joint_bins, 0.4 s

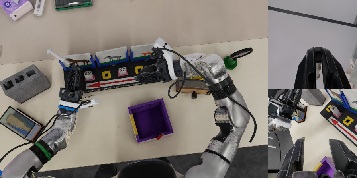R joints -82 -54 44 23 89 69 39, 325 -28 212, 6 90 -43, 67 -35 -65, 35. L joints -41 75 -60 -24 3 24 47, 364 156 215, 91 -29 30, 24 -23 -94, 8. Camera 70 17 958, 28 -3 -96, -11 -99 0

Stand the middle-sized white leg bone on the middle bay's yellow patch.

128 128 128 127 129 128 127 113 121 131 104 134 185 126 123 0
